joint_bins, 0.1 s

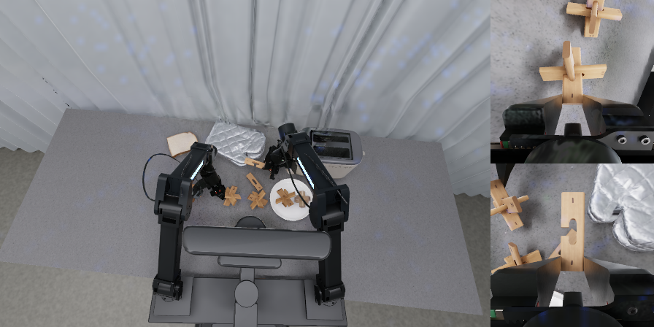R joints 14 135 113 -58 -27 121, 458 -55 138, 0 47 -88, 97 -23 -12, 27. L joints -11 137 100 -73 24 -124, 344 117 77, -42 -33 -85, -76 -38 53, 27. Camera 73 25 1054, 39 0 -92, 3 -100 1

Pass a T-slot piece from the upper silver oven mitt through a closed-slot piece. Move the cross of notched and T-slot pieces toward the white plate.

123 119 108 133 120 113 47 125 131 132 128 129 125 47
